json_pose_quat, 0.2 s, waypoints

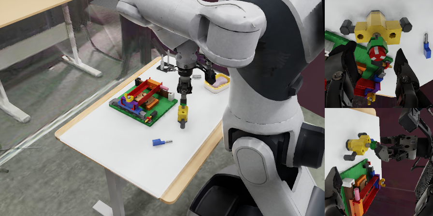R 255 -203 189, -39 88 -28, 4 32 95, 108. L 257 -16 128, -2 3 -100, -51 86 4, 49. Camera -219 846 883, 43 -64 -64, -83 -56 0
{"right": {"position": [0.255, -0.203, 0.189], "rotation": [0.175, 0.100, -0.792, -0.576], "gripper": 0.108}, "left": {"position": [0.257, -0.016, 0.128], "rotation": [0.008, 0.262, -0.965, -0.017], "gripper": 0.049}}

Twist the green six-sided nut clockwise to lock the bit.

{"right": {"gripper": 0.109}, "left": {"position": [0.258, -0.016, 0.148], "rotation": [0.010, 0.262, -0.965, -0.018], "gripper": 0.051}}
